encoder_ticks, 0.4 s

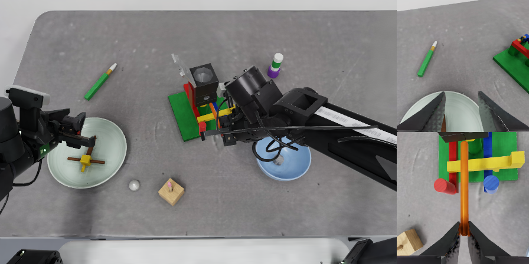R joints 40 89 67 -39 -4 27, 288 -52 134, 31 33 -89, 30 -92 -24, 7. L joints -4 46 42 -29 11 5, 288 254 218, 80 -22 -56, -27 -96 1, 31. Camera -9 14 713, 46 -1 -89, -1 -100 0
2504,3059,2814,1608,1997,2351,7,2001,2570,2523,1723,2176,2110,31

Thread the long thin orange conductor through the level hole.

2495,3074,2831,1620,1980,2346,0,2001,2570,2523,1723,2176,2110,30
